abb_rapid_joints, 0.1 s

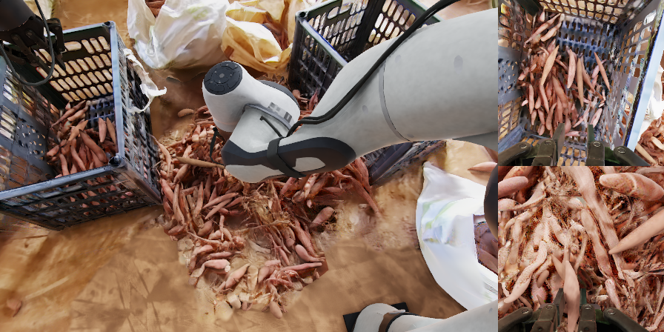R joints -10 23 38 -122 -34 140 85, 531 -47 110, 13 -8 -99, -53 -85 0, 20. L joints 5 23 -4 -73 2 96 -13, 678 341 366, 0 0 -100, 26 -97 0, 28. Camera 153 -17 801, 42 -5 -91, -18 -98 -3
T_ROB_R: MoveAbsJ [-9.6,22.9,38.2,-122.3,-34.1,140.2,84.6], vmax, fine, tool0;
T_ROB_R: g_MoveTo 20.1;
T_ROB_L: MoveAbsJ [5.2,23.5,-3.6,-73.2,1.6,95.9,-13.2], vmax, fine, tool0;
T_ROB_L: g_MoveTo 28.0;

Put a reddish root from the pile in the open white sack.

T_ROB_R: MoveAbsJ [-13.0,18.4,42.0,-122.9,-26.8,137.3,78.7], vmax, fine, tool0;
T_ROB_R: g_MoveTo 0.0;
T_ROB_L: g_MoveTo 27.3;
